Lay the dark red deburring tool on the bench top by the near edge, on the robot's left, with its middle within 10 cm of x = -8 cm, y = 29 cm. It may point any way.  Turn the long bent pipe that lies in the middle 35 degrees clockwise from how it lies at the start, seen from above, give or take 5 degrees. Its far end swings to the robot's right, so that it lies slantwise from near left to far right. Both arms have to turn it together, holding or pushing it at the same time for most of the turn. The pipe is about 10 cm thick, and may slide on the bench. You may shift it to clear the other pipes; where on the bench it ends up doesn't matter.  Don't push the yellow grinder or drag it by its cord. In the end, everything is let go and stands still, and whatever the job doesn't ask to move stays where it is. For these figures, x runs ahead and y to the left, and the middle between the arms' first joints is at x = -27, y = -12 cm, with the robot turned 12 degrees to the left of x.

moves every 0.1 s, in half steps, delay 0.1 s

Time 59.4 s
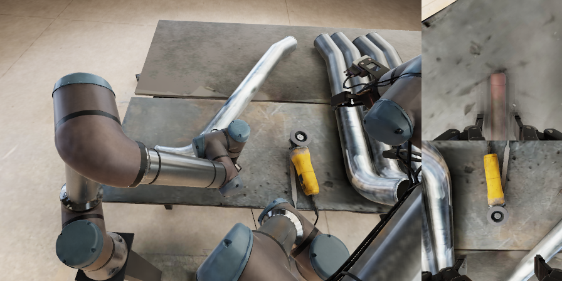C556 R605626371502588548400500504087 L519730373490599507425488565040

L500504500
L500500500
hold
L500498500
L500496500
L498494501
L498494501
L500494500
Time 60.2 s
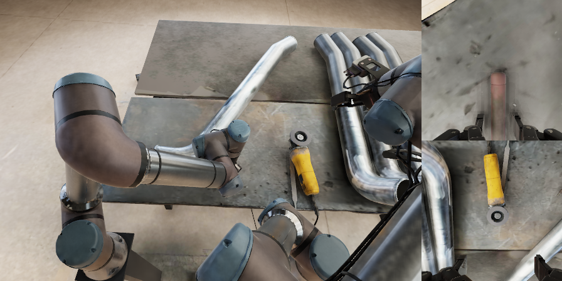C556 R605626371502588548400500504087 L519730373490599507425488565040

L500494500
L500494500
L502494499
L503494501
L502494499
L502496499
L503494501
L503496501
L503496501
L503496501
L503496501
L503496501
L503496501
L502496499
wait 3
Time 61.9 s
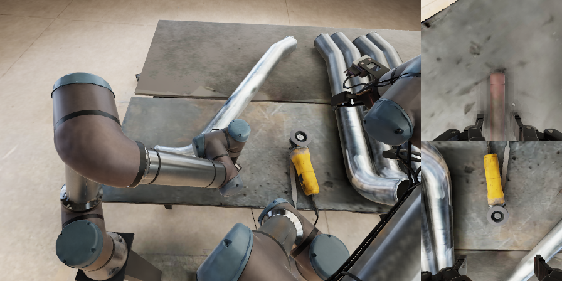C556 R605626371502588548400500504087 L519729373490599507425488565040

hold
hold
L500500500500500500460
L498500501500500500460
L498500501500500500460
hold
